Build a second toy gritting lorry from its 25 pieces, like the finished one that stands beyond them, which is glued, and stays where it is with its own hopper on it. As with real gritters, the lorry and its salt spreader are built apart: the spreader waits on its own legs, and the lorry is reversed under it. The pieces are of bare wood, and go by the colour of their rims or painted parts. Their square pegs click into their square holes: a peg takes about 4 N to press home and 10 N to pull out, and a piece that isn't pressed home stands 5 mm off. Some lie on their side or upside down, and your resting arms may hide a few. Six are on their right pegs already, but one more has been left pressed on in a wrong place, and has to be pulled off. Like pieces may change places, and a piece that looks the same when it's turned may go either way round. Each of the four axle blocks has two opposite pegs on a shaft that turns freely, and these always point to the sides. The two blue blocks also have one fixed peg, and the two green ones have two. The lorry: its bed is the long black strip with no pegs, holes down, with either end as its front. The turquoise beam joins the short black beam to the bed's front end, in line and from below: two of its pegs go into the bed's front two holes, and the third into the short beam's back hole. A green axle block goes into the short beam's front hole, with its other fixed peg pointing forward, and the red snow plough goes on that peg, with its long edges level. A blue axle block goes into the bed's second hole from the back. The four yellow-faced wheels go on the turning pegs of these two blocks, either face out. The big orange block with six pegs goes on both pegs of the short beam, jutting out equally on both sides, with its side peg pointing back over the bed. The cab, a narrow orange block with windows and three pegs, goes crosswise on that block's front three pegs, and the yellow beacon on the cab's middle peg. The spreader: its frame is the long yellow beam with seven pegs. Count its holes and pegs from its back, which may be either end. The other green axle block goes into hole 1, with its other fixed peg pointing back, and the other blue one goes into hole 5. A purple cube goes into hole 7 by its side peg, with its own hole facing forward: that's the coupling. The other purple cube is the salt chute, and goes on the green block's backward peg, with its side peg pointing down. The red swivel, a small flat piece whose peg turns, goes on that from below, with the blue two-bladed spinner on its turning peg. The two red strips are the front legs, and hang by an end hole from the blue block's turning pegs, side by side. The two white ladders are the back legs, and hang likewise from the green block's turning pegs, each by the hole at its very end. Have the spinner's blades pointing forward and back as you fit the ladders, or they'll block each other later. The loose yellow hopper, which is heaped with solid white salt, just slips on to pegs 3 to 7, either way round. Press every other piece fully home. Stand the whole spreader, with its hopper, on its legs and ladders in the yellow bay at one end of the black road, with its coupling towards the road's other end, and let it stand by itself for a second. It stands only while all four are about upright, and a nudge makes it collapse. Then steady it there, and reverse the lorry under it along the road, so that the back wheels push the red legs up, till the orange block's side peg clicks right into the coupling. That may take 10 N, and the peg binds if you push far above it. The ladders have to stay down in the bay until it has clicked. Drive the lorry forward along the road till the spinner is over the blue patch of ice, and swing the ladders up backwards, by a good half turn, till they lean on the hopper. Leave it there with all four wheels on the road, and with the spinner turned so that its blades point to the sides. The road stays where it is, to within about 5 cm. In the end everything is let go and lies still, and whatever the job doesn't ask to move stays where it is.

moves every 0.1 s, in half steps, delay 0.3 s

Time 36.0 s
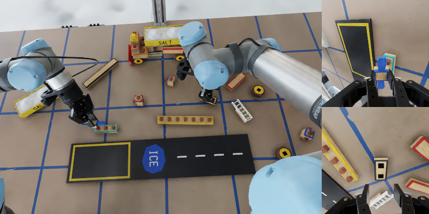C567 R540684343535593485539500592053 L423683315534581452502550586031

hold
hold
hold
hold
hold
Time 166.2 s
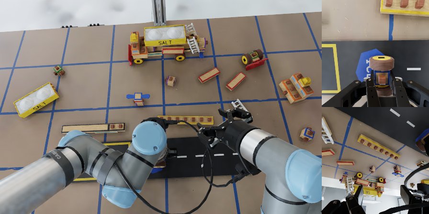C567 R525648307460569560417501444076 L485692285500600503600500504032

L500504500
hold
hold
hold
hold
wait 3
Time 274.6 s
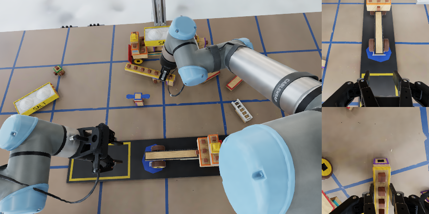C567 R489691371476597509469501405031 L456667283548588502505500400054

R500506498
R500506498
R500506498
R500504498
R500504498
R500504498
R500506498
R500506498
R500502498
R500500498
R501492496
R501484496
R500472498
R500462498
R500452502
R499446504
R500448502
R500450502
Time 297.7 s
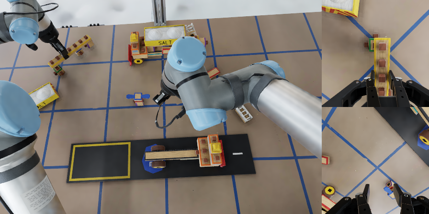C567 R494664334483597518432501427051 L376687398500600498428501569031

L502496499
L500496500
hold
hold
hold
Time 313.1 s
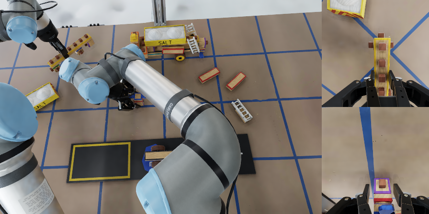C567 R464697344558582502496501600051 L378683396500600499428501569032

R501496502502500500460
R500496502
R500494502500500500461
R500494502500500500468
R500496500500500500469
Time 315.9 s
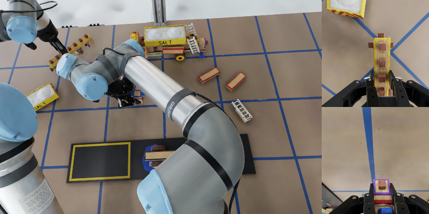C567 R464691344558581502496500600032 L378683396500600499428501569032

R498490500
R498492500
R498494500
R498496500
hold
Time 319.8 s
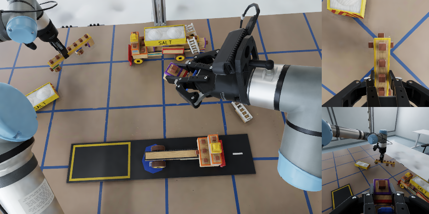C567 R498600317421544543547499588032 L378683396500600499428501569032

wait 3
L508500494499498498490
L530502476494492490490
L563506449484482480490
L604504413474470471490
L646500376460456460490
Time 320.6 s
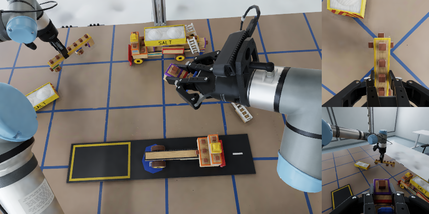C567 R498600317421543543547499588032 L378683396501600499428501569032

L683488341445440454490
L712472311432428449490
L671472347442440460490
L685452329431432461490
L696430318418426463490
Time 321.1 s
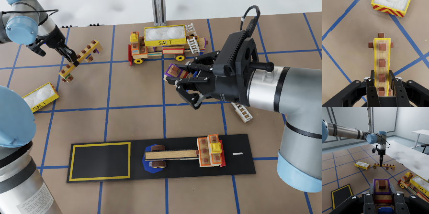C567 R498601317421543543547499588032 L395684382518597485419523554032

L658438352433440472490
L675416337416432472490
L683396331403426475490
L646412366420440481490
L656392360405434484490
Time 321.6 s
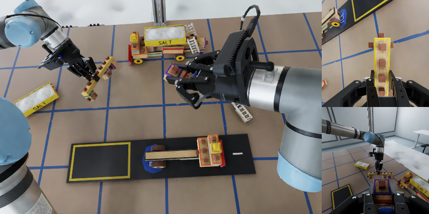C567 R498601317421543543547499588032 L423677357546581464415553509032

L657380362396432488490
L661366363383430489490
L657360370376430494490
L641366387380436497490
L618382408389446499490
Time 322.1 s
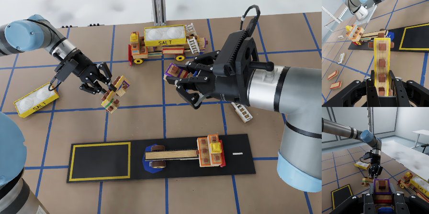C567 R498600317421543543547499588032 L447662335569554452427552455032

L594404431407456501490
L567430452432468501490
L542456471455480500490
L524474483473488500490
L512486491485494501490
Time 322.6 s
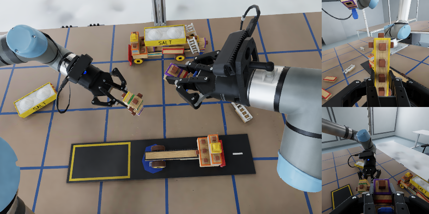C567 R498600317421543543547499588032 L467643318585524454450513415032

L507492496494498501490
L503496497
hold
hold
hold
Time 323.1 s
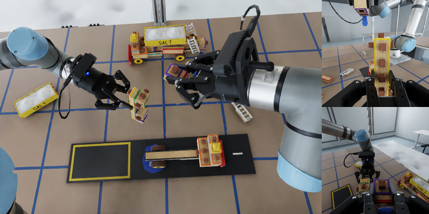C567 R498600317421543543547499588032 L471639316588518456456500410032

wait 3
R490508500
R462526495499498498490
R425550487
R392568477500498500490
R378574468
R389564466
R420546473
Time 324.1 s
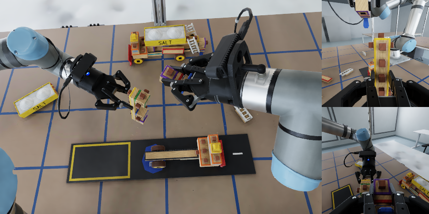C567 R494603316421544542547499588032 L471639315588518456456500410032

R451528480
R474516490
R489508495
R494506499
R498504500
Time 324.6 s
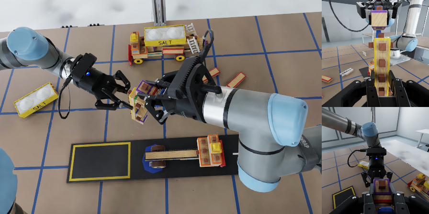C567 R480611312420543542546499589032 L471639315588518456456500410032

hold
hold
hold
hold
hold
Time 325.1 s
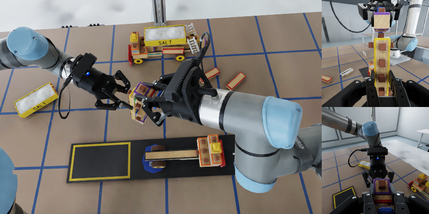C567 R479612312420543542546499589032 L471639315588518456456500410032

hold
R500500500
R500502500
R498504500
R498506500
R498506500
R498508500
R498508500
R498508500
R498508500
R498508500
R498508500
R498506500
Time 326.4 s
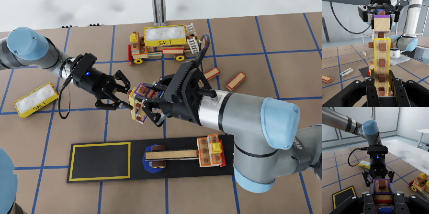C567 R479613312420543542546499589032 L471639315588518456456500410032

R498504500
hold
hold
hold
R498502500
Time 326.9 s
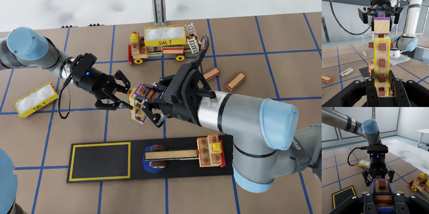C567 R479614312420543542547499588032 L471639315588518456456500410032

R498504500
R498506500
R500508500
R500508500
R500508500
R500510500
R500510500
R500510500
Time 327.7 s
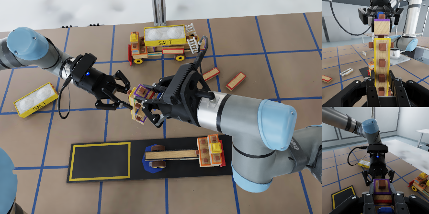C567 R478615312420543542547499589032 L471639315588518456456500410032

R500508500
R500508500
R500506500
R500504500
hold
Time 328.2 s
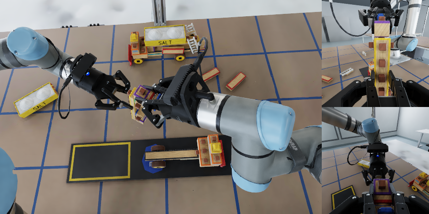C567 R478616312420543542546499589032 L471639316588518456456500410032

hold
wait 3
R500502500500500500516
R500502500500500500516
R502500499500500500516
R507498497500500500516
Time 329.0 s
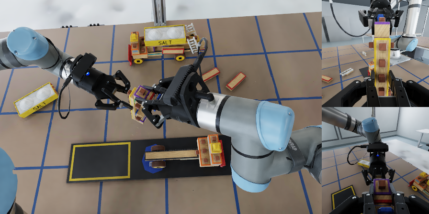C567 R478616312420543542547499589032 L471639316588518456456500410032

R512492494500500500515
R516486493
R523480489
R527476488
R532474485
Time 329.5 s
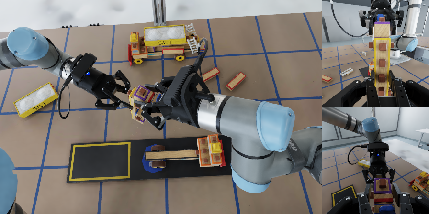C567 R478616311420543542546499589048 L471639316588518456456500410032

R535472483
R535472483
R535472483
R535472483
R535472483
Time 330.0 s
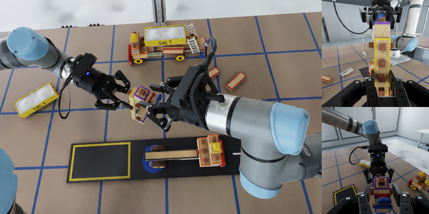C567 R482613309420543542546499589048 L471639316588518456456500410032

R535472483
R535472483
R533472483
R533472483
R530476486500500500483
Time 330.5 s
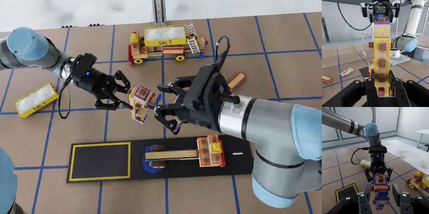C567 R487609307420543542546499589048 L471639315588518456456500410032

R525478487500500500483
R521484490500500500483
R516488493
R511492496500500500494
R507494497
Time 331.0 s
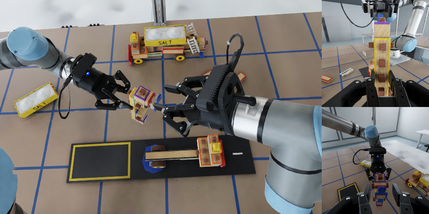C567 R492606305420543542546499589042 L471639315588518456456500410032

R504496499
R502496499
hold
hold
hold
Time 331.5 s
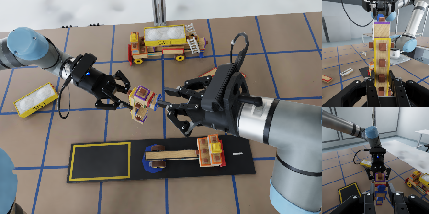C567 R493605304420543542546499589031 L471639315588518456456500410032

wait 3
R514510511496506499500
R550536542486522499500
R610576583468546497500
R688628620450576495500
R669616605454568495500
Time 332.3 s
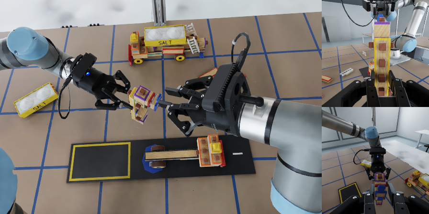C567 R493604304420543542546499589031 L471639316588518456456500410032

R737652612441592497500
R685618578455572498500
R760656575440598501500
R704622549452578501500
R783662535439608504500
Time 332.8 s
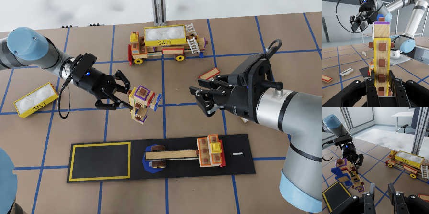C567 R513617318435554554569513571031 L471639316588518456456500410032

R722628517452584503500
R795664484439614506500
R727628477454588504500
R789660432441618507500
R720622436455592506500
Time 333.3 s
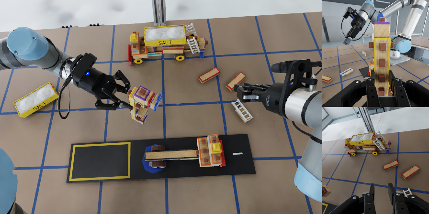C567 R549638328463570561593527526031 L471639316588518456456500410032

R765648383445618508500
R700612401457590507500
R728630348449612507500
R668596377462586506500
R683608331455604506500
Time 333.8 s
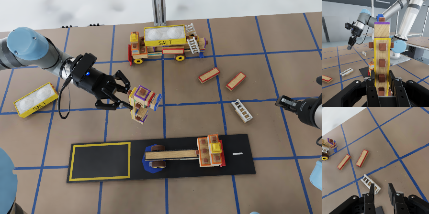C567 R588658322491585552590529468031 L471639316588518456456500410031

R632580366466578504500
R638586331462592506500
R625584315460594505500
R611578314460592505500
R584562343467576503500
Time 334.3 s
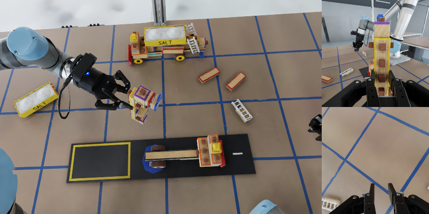C567 R620676300512595528556517419031 L471639316588518456456500410031

R552542389477552503500
R528524433485532501500
R513514462494516501500
R505508481496508501500
R500506490
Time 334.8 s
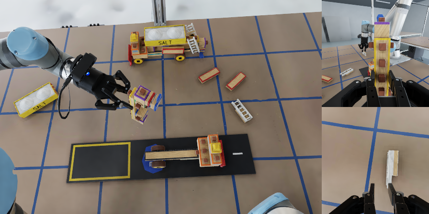C567 R635686276517598505518502402031 L471639316588518456456500410031

R499504494
R499504498
hold
hold
hold
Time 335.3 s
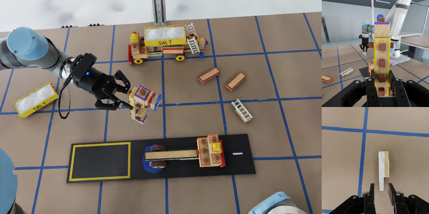C567 R636687273517599502513499401031 L471639316588518456456500410031

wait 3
R500500500
R500502500
R500510498
R500518498
R500524498
R502526499
R502526499
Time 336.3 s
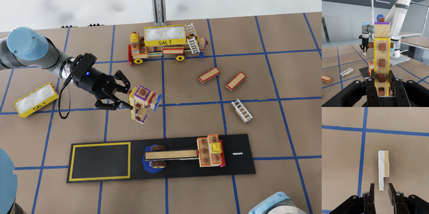C567 R636688273517599502513499401031 L471639315588518456456500410031

R502522499
R500520498
R500518498502502500500
R500518498
R500518498
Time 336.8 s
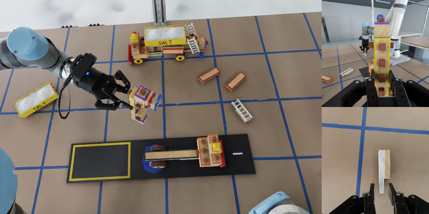C567 R636691273517599502513499401031 L471639315588518456456500410031

R500516498
R500514498
R500514498
R500512498
R500512498
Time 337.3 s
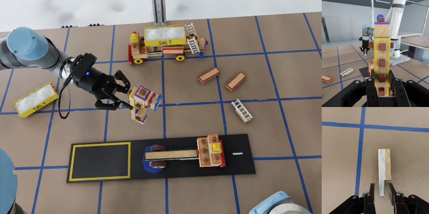C567 R636694272517599502513500401031 L471639315588518456456500410031

R500510498
R500510500
R500510500
R500508500
R500508500
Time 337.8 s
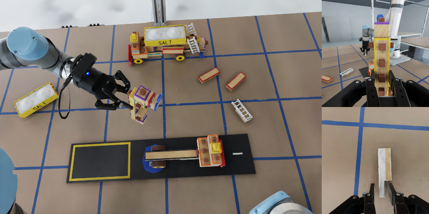C567 R636696272517599502513500401031 L471639315588518456456500410031

R500508500
R500508498
R500508498
R500508498
R500508498
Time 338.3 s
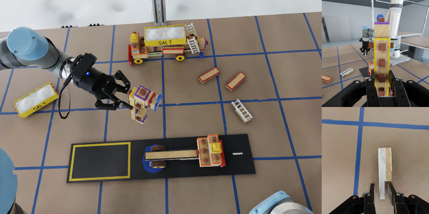C567 R637697272517599502513500401031 L471639315588518456456500410032

R500508500
R500508500
R500506500500500500470
R500504500500500500470
R498502500500500500470
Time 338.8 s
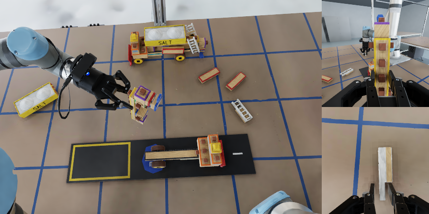C567 R637698272517599502513500401031 L471639315588518456456500410032

hold
R499500498500500500481
R500500498500500500490
R500500498500500500490
R500500498500500500490
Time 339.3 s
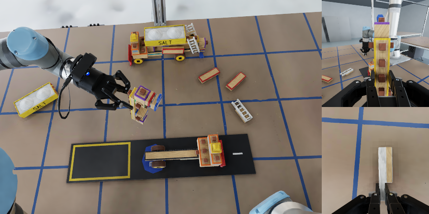C567 R637699272517599502513500401011 L471639315588518456456500410032

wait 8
R500498500
R500496500
R500490500
R500486500
R501476502
R503470503
R503464503
R503462503
R503464503
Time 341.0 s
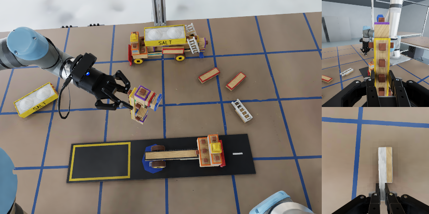C567 R636697272516599502513500401011 L471639315588518456456500410032

R503466503
R503472503
R504478501
R504486501
R504490501
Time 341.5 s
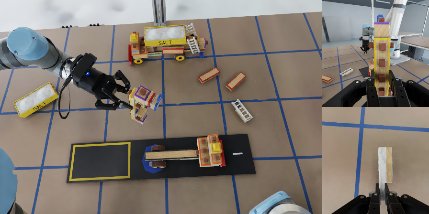C567 R636693272516599502513500401011 L471639315588518456456500410032

R503494503
R503496503
R503496503
R503498503
hold
